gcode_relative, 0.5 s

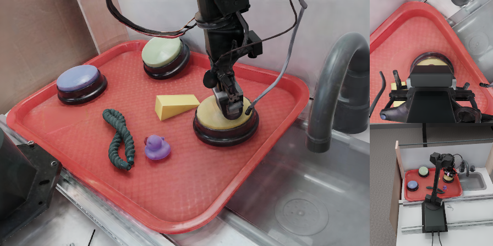R 277 -135 53, 3 -1 -100, -57 -82 -1, 5. Camera 24 -367 302, 47 61 -63, 68 -71 -18

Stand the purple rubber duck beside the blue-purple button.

G91 G1 X-37.4 Y10.9 Z35.1 A-0.3 B-1.0 C0.3 S41.4
